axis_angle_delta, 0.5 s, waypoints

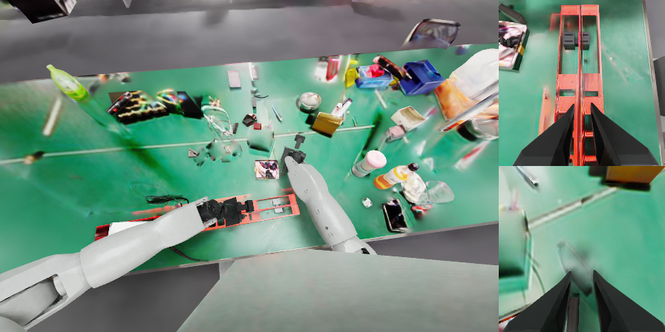R 549 -230 47, 51 -28 -81, -48 -88 0, 34. L 294 55 65, 1 -57 -82, -100 -2 0, 25. Base. Head -8 66. Camera 168 50 848, 40 -6 -91, -14 -99 0

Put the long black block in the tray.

right position: -4.7 4.6 -0.4; rotation: 0.48 0.87 0.15 11.0; gripper: 3.4
left position: 0.0 0.0 0.0; rotation: 0.64 0.75 0.18 0.1; gripper: 2.6
base: 0.0 0.0 0.0
